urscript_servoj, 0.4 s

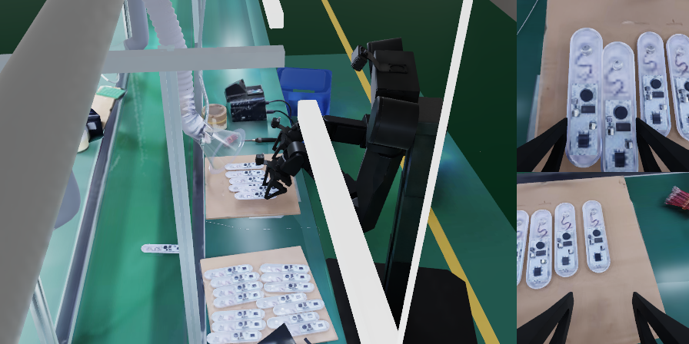R joints 12 16 4 -116 -13 -5 57, 350 -240 57, 70 5 -71, 9 -100 1, 59. L joints 8 11 -49 88 -23 61 -79, 356 -37 38, 56 12 -82, 22 -98 0, 66. Camera 163 1561 1213, 11 -82 -56, -99 -14 0
servoj([0.2166, 0.2737, 0.0629, -2.0185, -0.2312, -0.0852, 0.9930]) # right
rq_move(105) # right
servoj([0.1345, 0.1996, -0.8638, 1.5332, -0.3932, 1.0608, -1.3820]) # left
rq_move(87) # left

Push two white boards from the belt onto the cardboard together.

rq_move(101) # right
servoj([0.1251, 0.2047, -0.8640, 1.5287, -0.3884, 1.0662, -1.3815]) # left
rq_move(117) # left
